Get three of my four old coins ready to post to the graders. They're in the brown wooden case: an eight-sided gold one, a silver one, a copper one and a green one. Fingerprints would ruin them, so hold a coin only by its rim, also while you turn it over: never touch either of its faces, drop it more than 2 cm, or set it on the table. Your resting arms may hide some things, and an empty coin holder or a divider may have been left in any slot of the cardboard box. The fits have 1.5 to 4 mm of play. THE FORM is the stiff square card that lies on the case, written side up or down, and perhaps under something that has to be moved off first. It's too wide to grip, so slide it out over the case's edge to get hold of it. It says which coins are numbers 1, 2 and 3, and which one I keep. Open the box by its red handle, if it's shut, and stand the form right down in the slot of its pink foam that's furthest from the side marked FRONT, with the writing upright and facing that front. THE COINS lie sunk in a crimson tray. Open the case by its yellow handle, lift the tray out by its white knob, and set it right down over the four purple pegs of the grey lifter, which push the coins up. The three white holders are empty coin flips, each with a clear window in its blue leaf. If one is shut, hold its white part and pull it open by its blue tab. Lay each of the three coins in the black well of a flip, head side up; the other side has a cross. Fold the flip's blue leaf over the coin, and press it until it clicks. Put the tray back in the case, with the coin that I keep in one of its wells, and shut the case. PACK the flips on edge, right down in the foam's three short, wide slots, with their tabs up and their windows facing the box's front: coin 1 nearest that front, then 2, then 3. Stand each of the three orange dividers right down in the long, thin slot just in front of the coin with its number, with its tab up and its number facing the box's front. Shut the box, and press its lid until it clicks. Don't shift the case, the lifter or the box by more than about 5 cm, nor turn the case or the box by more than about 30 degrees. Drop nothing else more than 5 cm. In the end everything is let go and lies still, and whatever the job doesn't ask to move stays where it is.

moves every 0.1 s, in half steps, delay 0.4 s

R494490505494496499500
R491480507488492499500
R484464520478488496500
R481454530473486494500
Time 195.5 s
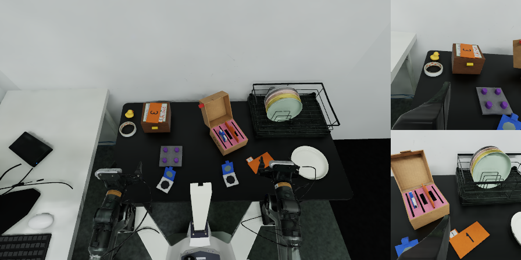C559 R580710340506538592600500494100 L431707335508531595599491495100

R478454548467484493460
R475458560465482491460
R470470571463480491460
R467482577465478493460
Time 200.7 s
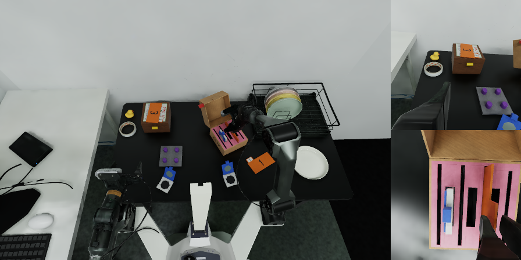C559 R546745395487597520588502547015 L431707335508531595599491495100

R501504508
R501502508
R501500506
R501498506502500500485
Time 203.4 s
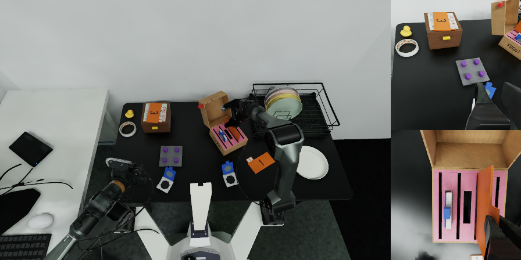C559 R545733398486596523588502548003 L443708332527563573596492472025

R480444476489522509498 L534484525504498520500
R469432469489528511498 L546490522504502524500
R462422463487534513498 L558490523506502526500
R452426458485536515498 L566492520510502525500
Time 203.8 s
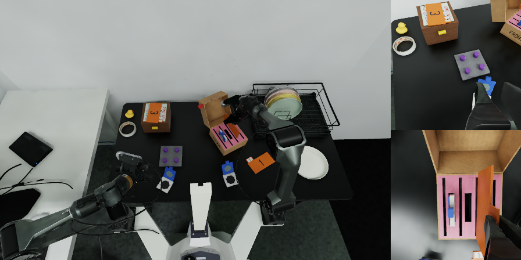C559 R544727398485596522590504543003 L449707335521568570595501470025

R448432455484538518498 L574496515514504527500
R445440451484538518498 L574498513516504525500
R439450445483536516498 L566502514516504519500
R433456444485536515498 L556508517515504515500
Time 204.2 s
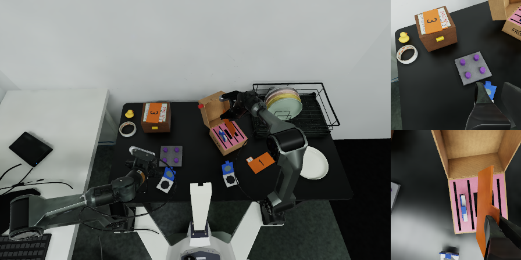C559 R538717395482596521594511531003 L458706337514570570593515466025

R430462442485534515498 L550512518515504513500
R454472454487528511498 L535506513511502507500
R454478454489526509498 L521506514508500503500
R445482451489528509498 L510508519
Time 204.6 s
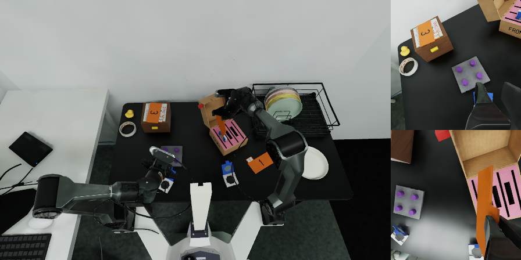C559 R527709389478596519597520514003 L470708339508566574588530464025

R435482446487530511498 L508512523
R452484456491524509498 L504510518
R456488458491524507498 L501506512
R450494458491524507498 L499504506
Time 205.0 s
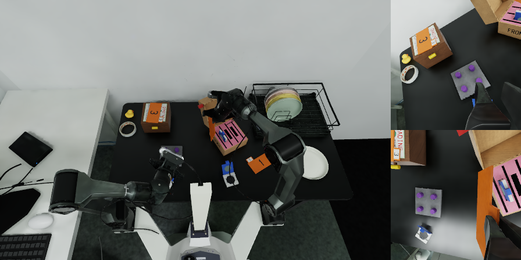C559 R517707383474595518597526501003 L474710341507563577586535463025

R439496453491528509498 L496502504
R450498462493522507498 L496502504
R450504462493522507498 L496502504
R450508462492520505498 L496502502
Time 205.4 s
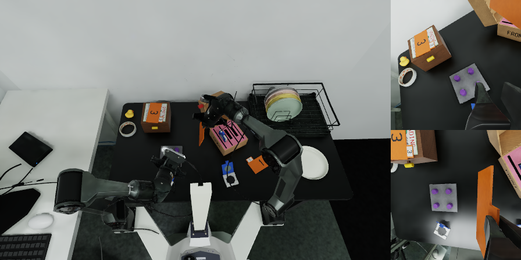C559 R506706376472594517595530489003 L475711343508563577586534463025

R451510464492522505498 L496502502
R455510466492520505498
R472506476494516503498
R480506482494514503498
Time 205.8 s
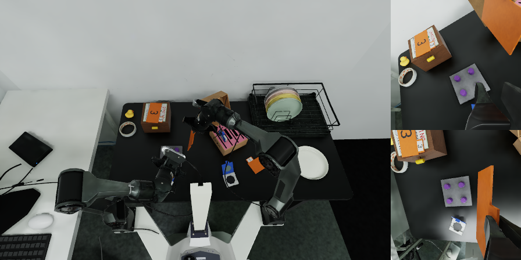C559 R496706370469593518592535480003 L475711343508563577587534464025

R483504486494512501498
R485504485496512500498
R489504487496510500498
R491504487496510500498
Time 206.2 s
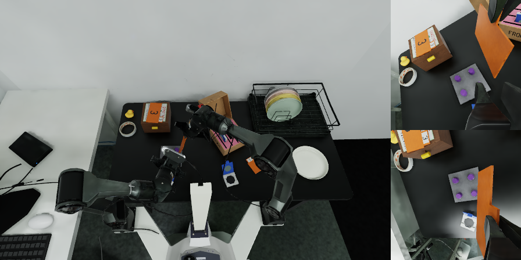C559 R488707365467593517589537474003 L475711343507563578587535464025

R493504489496510498498
R493504489496510498498
R495504488496510498498
R499504490496508498498
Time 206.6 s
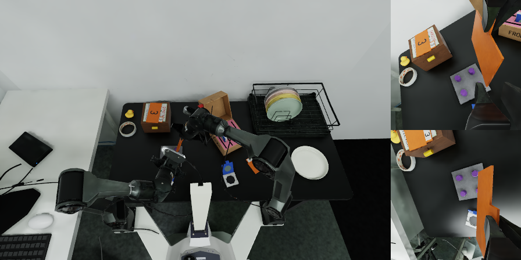C559 R485708363466592518588538471003 L475712343507563578587535464025

R503502494496508498498
R506500497498506498498
R506500497498506498498
R508500497498506498498
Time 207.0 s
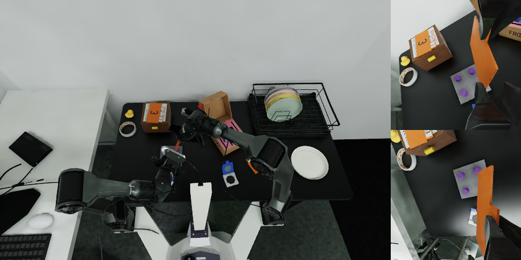C559 R483709362466592518587538468003 L475711343507563578587535464025

R508500497498506496498
R508502497
R508502497
R506502497
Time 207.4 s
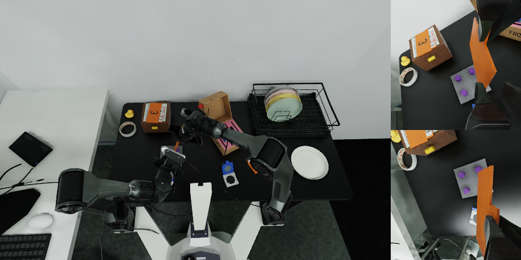C559 R483709362466592518586539468003 L475711343507563578587535464025

R504500498
hold
hold
hold
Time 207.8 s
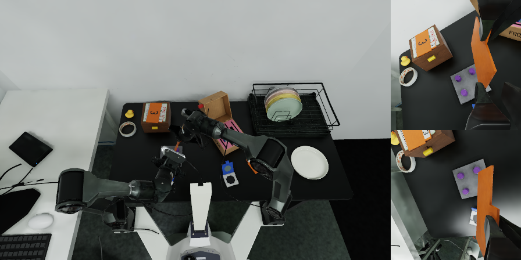C559 R483709362467593518586537466003 L475711343507563578587535464025

hold
L503504508500498502500
L503508516502494502500
L506510522
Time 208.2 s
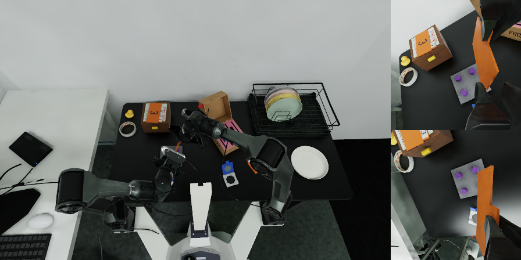C559 R484709361468593518586537465003 L475711343507563578587535464025

L510506521
L512506519
L515504513
L515506511
L513508511
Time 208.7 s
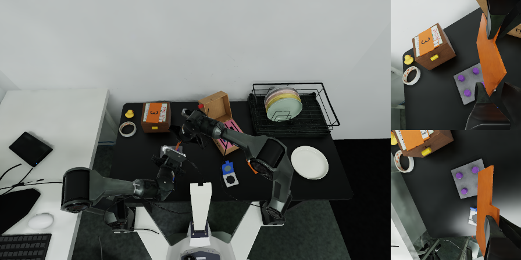C559 R484709361468593518586537465003 L474714346502562579587538468025

L513506509
L513504507
L511504505
L510502503
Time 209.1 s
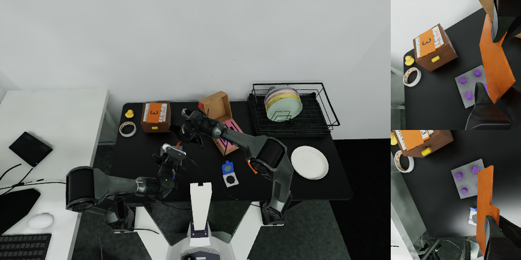C559 R484709361468593518586537465003 L474715349502561579587538468025

L510502501
L510500499500502496475
L510500497500502496475
L508500497498500496489
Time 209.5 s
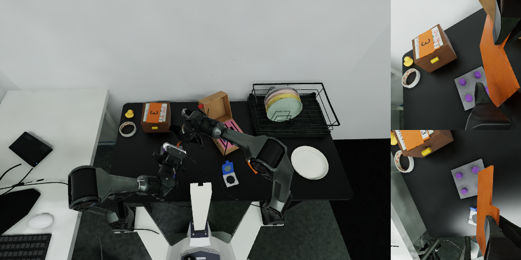C559 R484709361468593518586537465003 L474716350503561579587537468025

R504504500 L504500500
R504504498
R504504498 L504500500
R502504498
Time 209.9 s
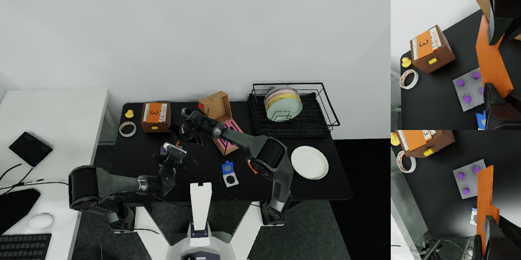C559 R483708362467592518586538466003 L475716350504561579587537467003

R502504498
hold
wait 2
R500502500498500500520
R500502500498500500520
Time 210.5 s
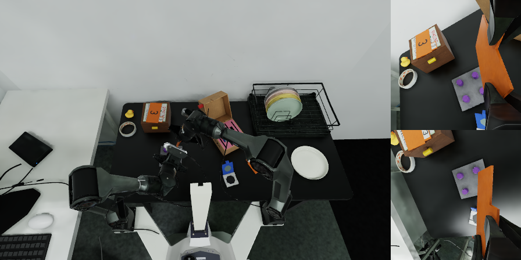C559 R483708362467593518586537466003 L476716350504562578587536467003

R500500500500500500513
hold
hold
hold
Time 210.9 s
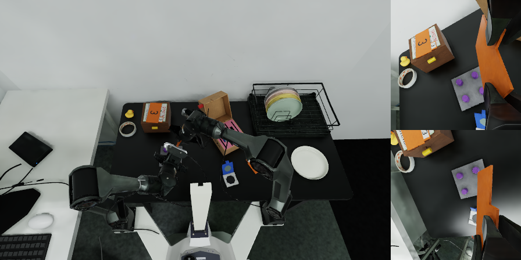C559 R484709361468593518586537466021 L476716350504562578588535467003

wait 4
R504482500
R512464499
R527442508504496504500
R537422515509492507500
R536430519509492507500
R542434524512486505500 L504486496500508502498
R549436528516480503500 L509472491498516500498
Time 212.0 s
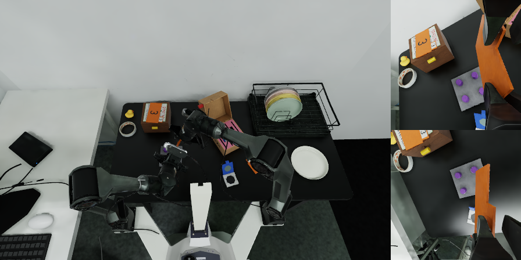C559 R485706361468593518587536467021 L476716350504562578588535467003

R551440529518480502500 L511466489496518500498
R558440523522472502500 L522452482492530501498
R564442514524466500500 L532438477490540499498
R564448500526460496500 L540430474490550497498
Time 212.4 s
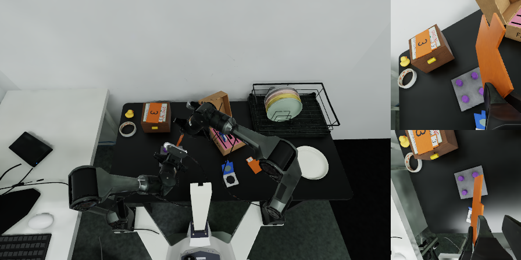C559 R491696365464591521588541476021 L476714350506562578587536465003

R562454492526458496500 L544432472490552497498
R558466481524456494500 L545440470490554497498
R554472475523456492500 L547446468489554495498
R550476471523456490500 L547452470491554493498
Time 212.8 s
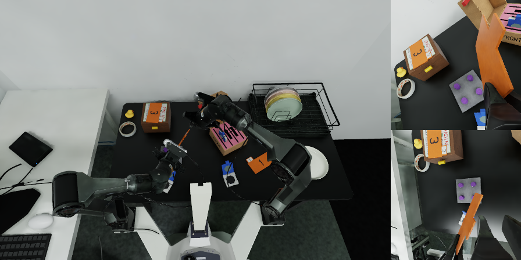C559 R500686368459587525590543497021 L479706347519565574579535449003

R547480470523458490500 L549456469493552493498
R547484468523458490500 L548462474495550490498
R545484466523458490500 L548464476495548490498
R543486464523456490500 L546470478497546488498
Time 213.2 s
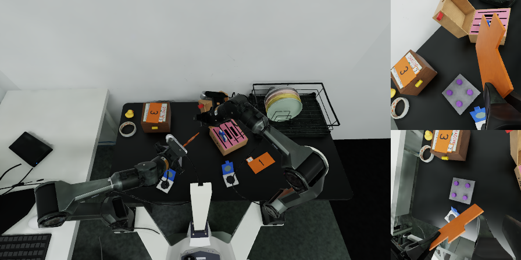C559 R508681365455586526589538525021 L483699343535571561562531428003

R541488464523456492500 L546472480497544488498
R539492462523458492500 L546482480497544488498
R539494462525458492500 L547488482497546488498
R537496461525458490500 L546500480495548490498
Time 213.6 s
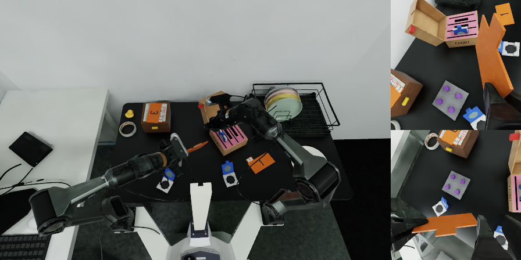C559 R515678359454585526581529551021 L488697338549575545541526412003

R535498461525458490500 L546508478497550490498
R530502457523458490500 L541510482497542490498
R528506455523458490500 L537508487499536490498
R526512451523458490500 L526500496499522492498
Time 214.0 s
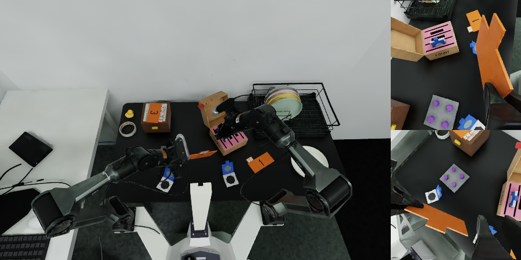C559 R521678353452584526567516572021 L494697334561575527518520404003

R524516450521458490500 L518492502501510492498
R519522446519456490500 L513488507501502494498
R517528444517454490500 L509486507503498494498
R513534441515454491500 L509488507501498494498
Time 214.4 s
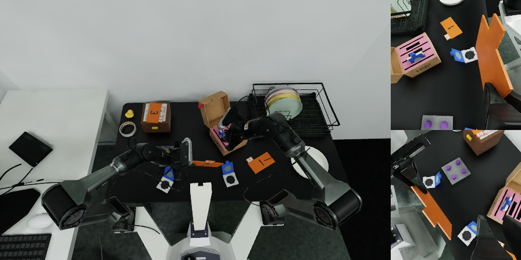C559 R525679346450583525548502588021 L498701330566574510496517401003

R511536441513458491500 L509488507501498494498
R508528455509470493500 L507488507
R501528466506476495500 L505492508
R496528474504480498500 L503496506
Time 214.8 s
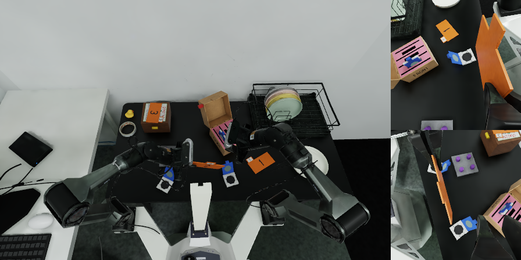C559 R528683337449584521523490597021 L499701330567574509495516401003

R492526479502484500500 L500498504
R490520483504488500500
R493510491504494502500
R494508497
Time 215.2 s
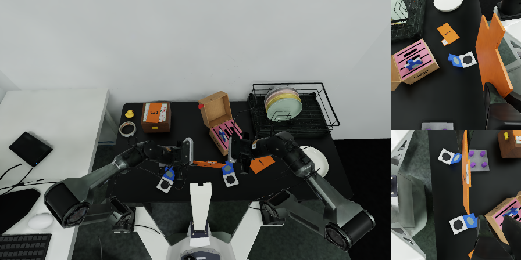C559 R529689330450585516507486599021 L500700330569572509496517401003

R494510501
R492512503502498502500
R492514503
R492514503
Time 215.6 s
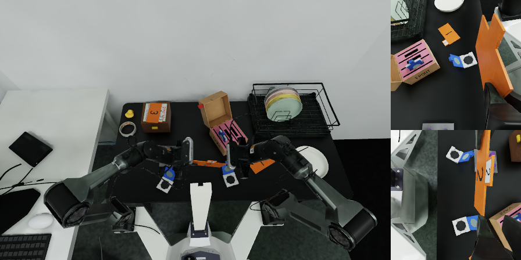C559 R528692328450585514502485599021 L500700331569572510496517402003

R492510503
R494504503
R496502502
R496502500
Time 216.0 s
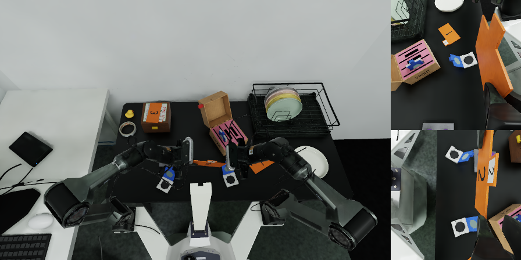C559 R527694328449585514501484599021 L500700331569572510496517402003

R496502500
hold
hold
hold
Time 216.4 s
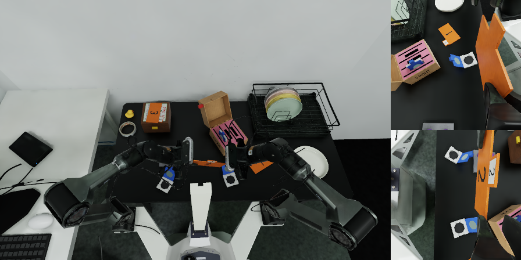C559 R527694328449585515501483599021 L500700331569572510496517402003

hold
hold
hold
R494506501
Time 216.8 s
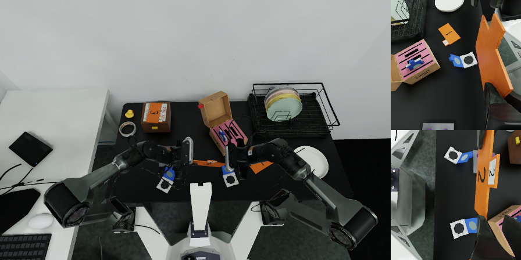C559 R527694328449585515501483599021 L500700331569572510496517402003

R490512501
R486518503498500502500
R486520505
R488518505
R490512503
R492510503
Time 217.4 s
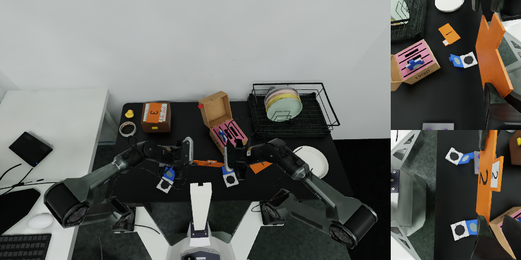C559 R525696328448584514500484599021 L500700331569572510496517402003

R490510503
R492510503
R494508503
R496508502
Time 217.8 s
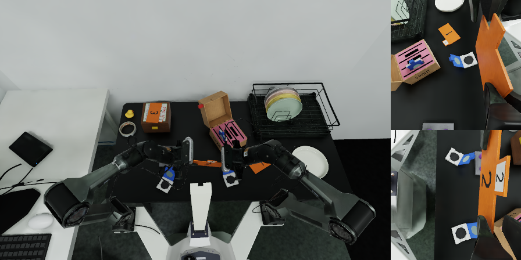C559 R523699329448584514501484599021 L500700331569572510496517402003

R498504502
hold
R500500502498502500479
R500500502498502500479
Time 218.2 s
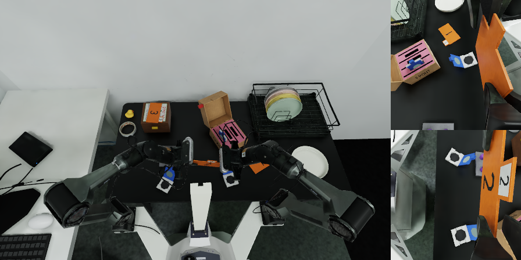C559 R522700329448584514500484599021 L500700331569572510496517402003

R500500500498500500492
hold
hold
hold
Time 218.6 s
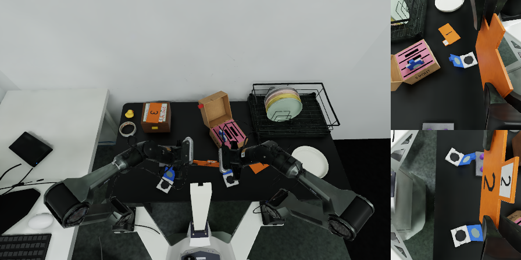C559 R522701329448584514502485599003 L500700331569572510496517402003

hold
hold
hold
hold
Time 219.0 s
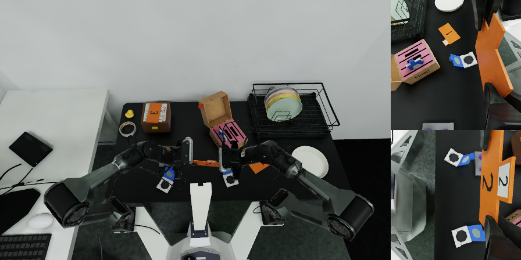C559 R522701330448584514502485599003 L500700331569572510496517401003

hold
L500500500500500500522
L500500500500500500522
L500500500500500500515
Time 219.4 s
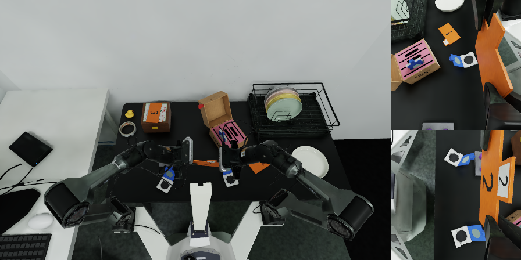C559 R522701330448584514502485599003 L500700331569572510497517401003

R498498504500506502498
R498498504498506502498
R498498504498506502498
R501500506
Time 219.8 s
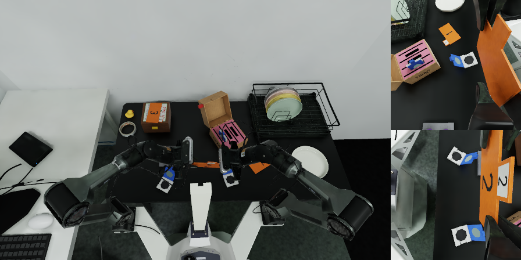C559 R522701329448585512498485599003 L500700331569572510497517402023

R500498504
R498498504
hold
hold
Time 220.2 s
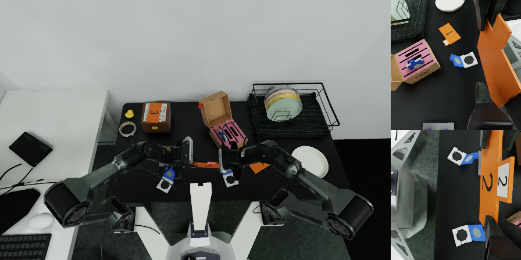C559 R522701329448585512499486599003 L500700331569572510497517402023

hold
hold
hold
R522516494500510500498 L490490497
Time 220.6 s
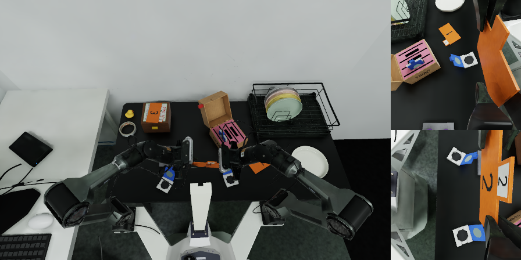C559 R522701329448585512500486599003 L500700331569572510497517402023

R545534488498520498498 L478478496
R562550492496532496498 L469468493
R570558500493540495498 L465466489
R560550521491546493498 L475478490
R550542538491548493498 L485492491
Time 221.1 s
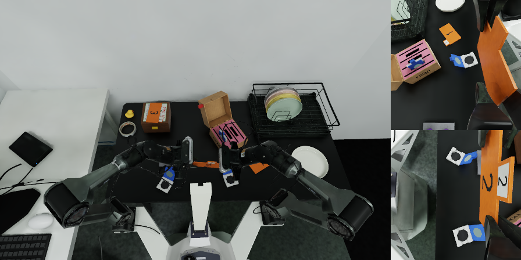C559 R524703328448585514505487599003 L499698332569571512498518402023

R537530557493548495498 L493500493
R534524565491548495498 L496500496
R533526571491548493498 L495500494
R531524575491548493498 L495500494
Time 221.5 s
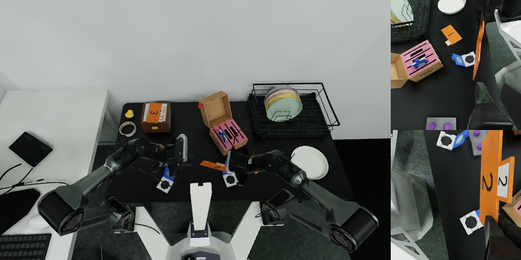C559 R533711330455587521528492596003 L495694331569571510497518402023

R532522583493548495498 L496500496
R532522587493548495498
R524516560496532496498
R520514562498528496498
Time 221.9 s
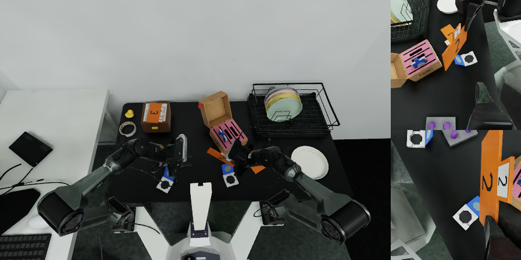C559 R538716341464589526553497584003 L495694331569571511497518402023

R519516571496526496498
R517516575496528496498
R513520579498524496498
R511524581498522496498
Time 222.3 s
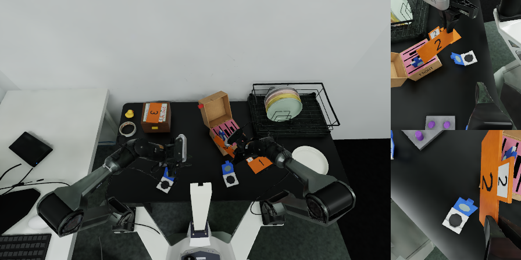C559 R541720352471592528571500571003 L494694330569572510497517402023

R510526585498522496498
R508516564500514496498
R507520560500512496498
R507526558500510496498
